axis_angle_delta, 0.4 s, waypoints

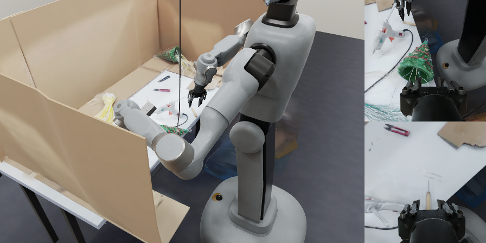R 355 -113 42, 23 -10 -97, -69 -72 -9, 46. L 351 215 67, -12 -54 -84, -94 32 -7, 43. Camera -197 1020 995, 37 -67 -64, -88 -48 0

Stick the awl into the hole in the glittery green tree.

right position: 0.6 -0.4 -2.0; rotation: -0.85 -0.52 -0.11 0.5; gripper: 4.0
left position: -0.1 -0.7 -1.2; rotation: 0.69 0.72 -0.04 1.2; gripper: 4.2
